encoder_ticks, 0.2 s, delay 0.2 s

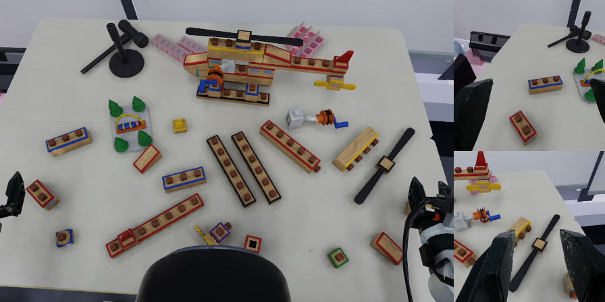R joints 21 -47 -67 -41 84 63 -15, 230 -338 206, 93 -18 -31, -18 -98 0, 38. L joints 15 46 78 -36 -68 71 -4, 217 376 227, 94 23 -26, 24 -97 0, 82. Camera 63 -5 700, 42 1 -91, 1 -100 0
2284,1514,1289,1583,3007,2759,1883,38,2224,2574,2934,1634,1270,2860,2002,82

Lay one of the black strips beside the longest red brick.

2199,1482,1452,1538,3058,2744,1754,37,2224,2574,2934,1634,1270,2860,2002,82
